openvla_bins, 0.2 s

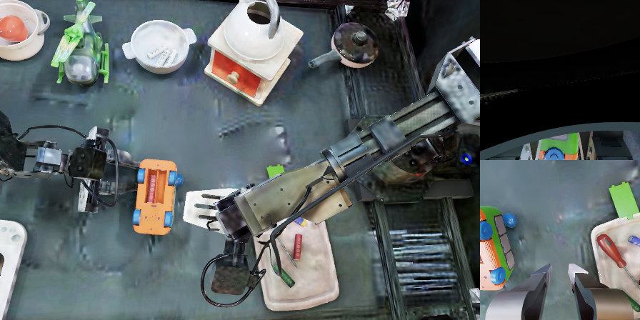R -21 81 622, -19 13 97, 97 16 17, 19. L -188 33 709, 83 17 53, 7 -98 20, 22. Camera 713, 17 -34 -92

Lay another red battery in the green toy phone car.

149 133 134 121 129 129 80 128 128 128 128 128 128 0
